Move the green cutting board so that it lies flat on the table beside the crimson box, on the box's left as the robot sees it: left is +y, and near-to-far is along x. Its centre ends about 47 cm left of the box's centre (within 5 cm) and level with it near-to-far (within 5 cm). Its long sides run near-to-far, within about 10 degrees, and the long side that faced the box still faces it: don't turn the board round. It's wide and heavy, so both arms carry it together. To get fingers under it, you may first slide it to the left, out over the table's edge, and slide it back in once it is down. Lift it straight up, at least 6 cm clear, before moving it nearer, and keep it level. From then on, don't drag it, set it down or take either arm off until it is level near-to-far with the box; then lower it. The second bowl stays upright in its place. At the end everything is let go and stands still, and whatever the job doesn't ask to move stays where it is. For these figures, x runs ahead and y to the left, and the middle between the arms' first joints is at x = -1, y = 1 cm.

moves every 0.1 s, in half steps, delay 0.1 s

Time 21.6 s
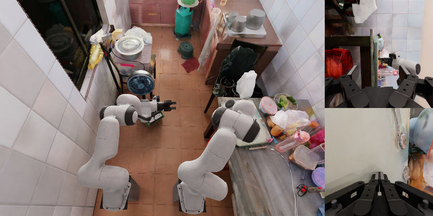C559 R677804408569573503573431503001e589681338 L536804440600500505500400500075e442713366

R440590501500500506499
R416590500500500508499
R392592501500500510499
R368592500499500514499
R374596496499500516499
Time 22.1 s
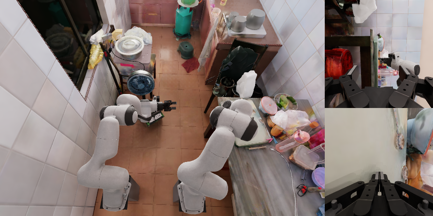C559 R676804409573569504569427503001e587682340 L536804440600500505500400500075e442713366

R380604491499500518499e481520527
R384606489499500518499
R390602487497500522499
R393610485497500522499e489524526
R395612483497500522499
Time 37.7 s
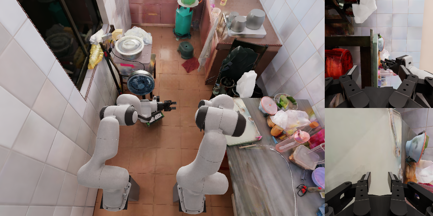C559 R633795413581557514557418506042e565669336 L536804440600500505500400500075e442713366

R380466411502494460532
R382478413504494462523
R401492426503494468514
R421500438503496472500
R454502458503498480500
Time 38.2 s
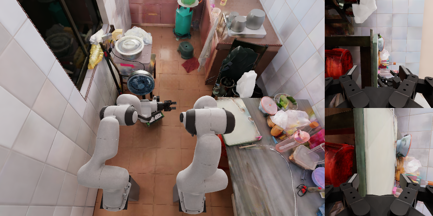C559 R609797401589541520540409508075e553666335 L536804440600500505500400500075e442713366

R477506471501500484500
R497502480501502488500
R505494486500504490500
R506488490500504492500
R506484492500504492500
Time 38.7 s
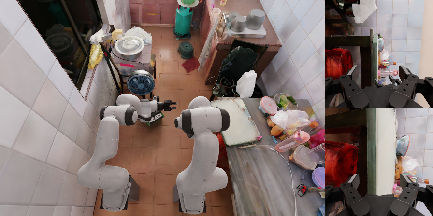C559 R606800399590537521536407508075e550668336 L536804440600500505500400500075e442713366

R506482494500504492500
R506482494500504492500
R502486494500502494500
R500492494
R498496494
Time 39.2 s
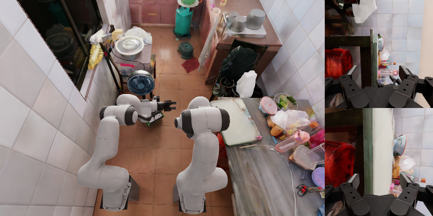C559 R607798398592534520533406508075e550668336 L536804440600500505500400500075e442713366

R500498494
R500498496
R500498496
hold
hold
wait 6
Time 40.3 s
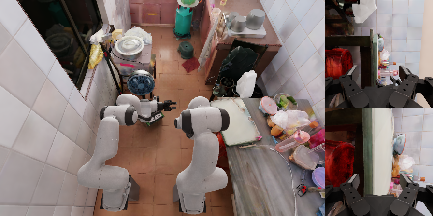C559 R607798398592534520533406507075e549669338 L536804440600500505500400500075e442713366

R502516502503502486500
R504534504507502472500
R516558511510502460500
R525582519510502454500
R551590530510502456500
R575588535510504460500
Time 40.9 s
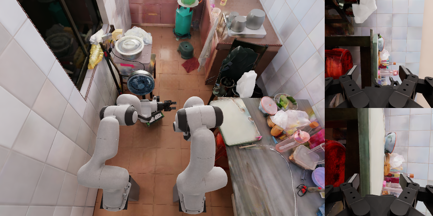C559 R609801397597514520513401504075e546678345 L536804440600500505500400500075e442713366

R582570538507502470500
R580550538507500480500
R562532537505498488500
R545520532504496494500
R529516525504496496460
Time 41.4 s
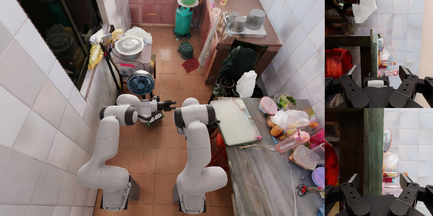C559 R621808400599501517501400501075e545693355 L536804440600500505500400500075e442713366

R517516521502496498460
R511518517502496498460
R511520517502496498460
R511520515500496498460
R511518515500496498460
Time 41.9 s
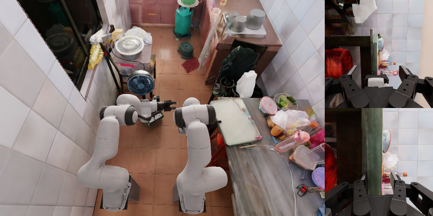C559 R622809400599502517502400501031e545694356 L536804440600500505500400500075e442713366

R513508515502496496469
R511502515502498498475
R509500512500498498475
R508500510500498500475
R508500510
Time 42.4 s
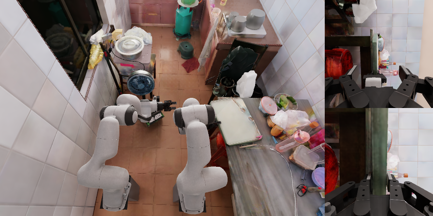C559 R622810401598501518500400500025e545696357 L536804440600500505500400500075e442713366

R508500510
R506500508
R502502504
hold
hold
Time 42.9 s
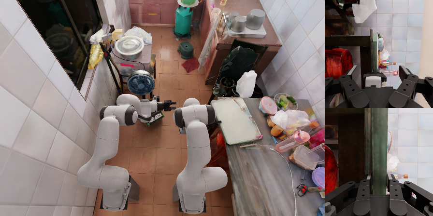C559 R623810402598500519500400500024e545696357 L536804440600500505500400500075e442713366

R486502499
R474502497
R454504494
R432504491
R413504486
R397506481
R399506480
R409506476
R433498475
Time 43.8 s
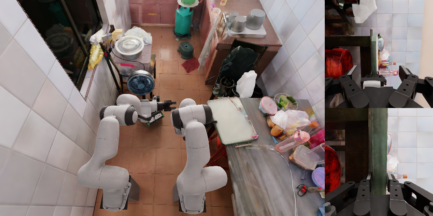C559 R612811403598500520500400500024e542696356 L536804440600500505500400500075e442713366

R451498476
R465498474
R471498475
R473498475500504502536
R473498475500504502536
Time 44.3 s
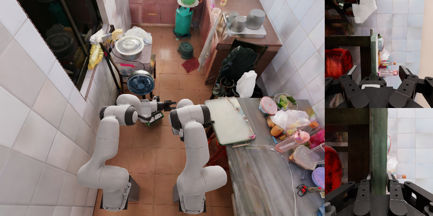C559 R609811402598500520500400500025e539697356 L536804440600500505500400500075e442713366

R475498475500504502536
R485494481500502500527
R499490488500502500518
R508490494500502500509
R512490497
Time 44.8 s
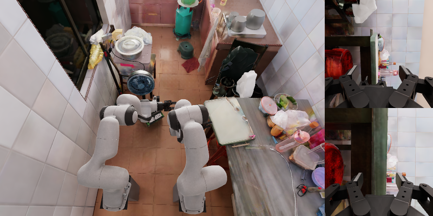C559 R605812400598500519500400501061e538696356 L536804440600500505500400500075e442713366

R510494500
R510498500
R506502502
R502504502
R500506502
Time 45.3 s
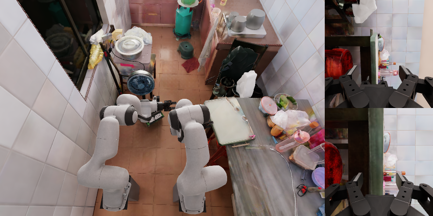C559 R606810399598500518500400500061e539695355 L536804440600500505500400500075e442713366

R498506504
R509508466500496500513 L542508492
R519510427500494500513 L585518482
R529510395500492500510 L625526473
R535504379500492500500 L650534469500502500500
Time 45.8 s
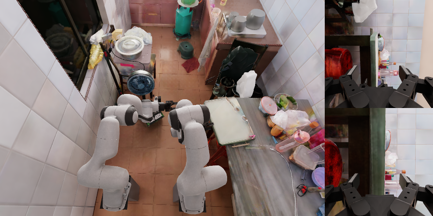C559 R609812391598500518500400500074e539695355 L544804437600500505500400501075e445714366

R539498378500490502500 L655538471
R541492382502490502500 L653538477
R540490402502490504500 L647536484
R539492422502492504500 L645532490
R534494451502494504500 L644530492
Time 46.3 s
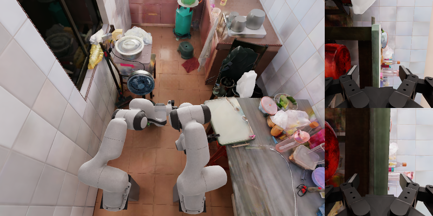C559 R617812369597499522498400501074e540694355 L572809430600501503501400501075e458722363

R529498475502496504500 L646528492
R518500493502498504500 L632524496
R510502502 L616520499
R504504506 L586516504
R502504508502498506500 L564514509
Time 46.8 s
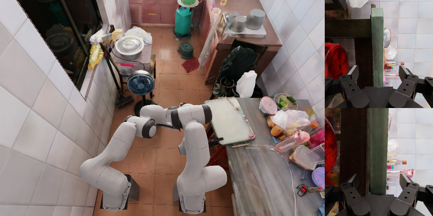C559 R621811365597498523498400501074e541693355 L595811425600502503502400500075e470734357

R502504508502498504500 L538512512
R502502504 L519510513
L512508511
L508506506
L510506502
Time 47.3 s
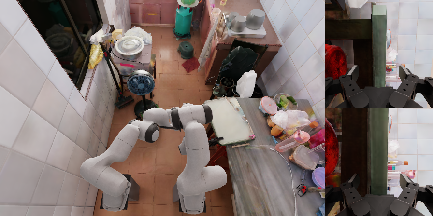C559 R621811366597500524500400500074e541693355 L599812427600501504501400499075e474740355

L510506498
L510506498
L508504496
L504502498
hold
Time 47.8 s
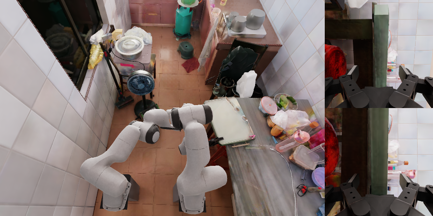C559 R621811366597500524500400500074e541693355 L600813427600500504500400500075e475742354

hold
L498498502
L498500502
hold
hold
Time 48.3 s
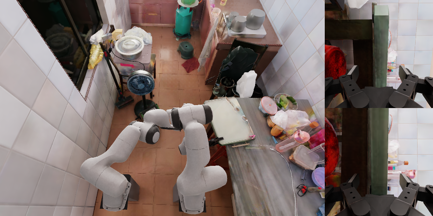C559 R621811366597500524500400500074e541693355 L600813427600500505500400500075e476743353

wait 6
R504500506 L526496491
R509500512500502500500 L553494482500498500500
R513498515 L569494479
R515498519500504500500 L573500479
R511500515 L551504488
R507502512 L524508501
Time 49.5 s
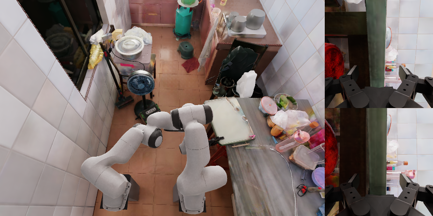C559 R622811367597499523500400499074e541693355 L611810422600501504501400501075e480746349

R504504508498504502460 L501512512500496498460
R504504506496504502460 L489510520500496500460
R504504506496502502460 L489508518500496500460
R504502506496502500460 L494506510500498500460
R504502506496502500460 L498502502500498500460
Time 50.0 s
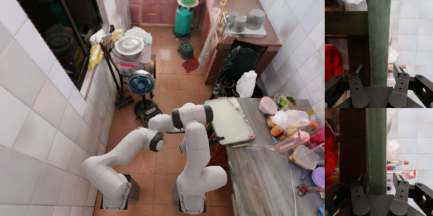C559 R623811367597500523500400499041e542692355 L611812424600500506500400501045e481751346

R502502504498502500460 L500502498500500500460
R500502502498502500469 L502500496500500500464
R500498502500500500475 L500504494500500502473
R500500502500500500475 L500506494500500502475
R500500502500500500475 L500506494500500502475
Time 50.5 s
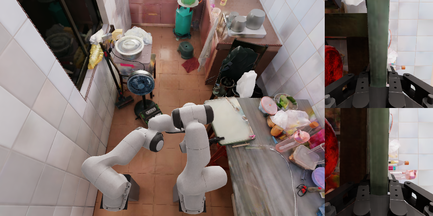C559 R623811368598501522501400500025e543692355 L611811424600500506500400500025e481752346

L500506494500500502475
L500506494
L500506494
L500506494
L500506494
R498496502 L500504494
R498494502 L500500494
R498482502 L500490494
R498472502 L500480494
R498446502 L500454494
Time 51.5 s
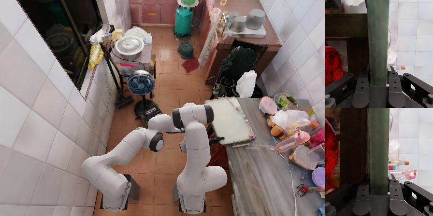C559 R623811368598501522501400500025e543691354 L611811424600499507499400500025e481749347

R498420500 L500430494
R500388500 L500398494
R500360500 L500370494
R500348498502498494490 L498354492
R500340496504498492490 L498344490502506494490e481352521
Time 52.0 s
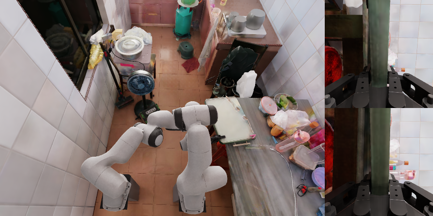C559 R623802368598505521505400503024e545681347 L611802425600504508504400503025e480739350

R500366496506498490490 L498370490504506492490e483382513
R500398496506498490490 L499400488504506492490
R498428496507496488490 L496430490504504492490
R498446500507496488490 L494448492504504490490
R500452504507496488490 L496452496506504490490
